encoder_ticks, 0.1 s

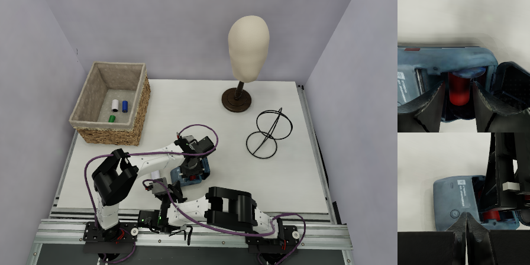R joints 86 124 76 -35 79 56, 183 61 57, 98 -3 -20, 6 -90 44, 0. L joints -54 111 79 -49 -14 -66, 231 5 34, 29 3 -96, 23 -97 4, 34. Camera -134 -28 991, 51 1 -86, 2 -100 0
3029,3461,2913,1650,2948,2685,0,1433,3309,2945,1490,1886,1295,34

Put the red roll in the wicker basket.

3022,3478,2904,1655,2879,2687,0,1435,3309,2946,1491,1887,1301,10
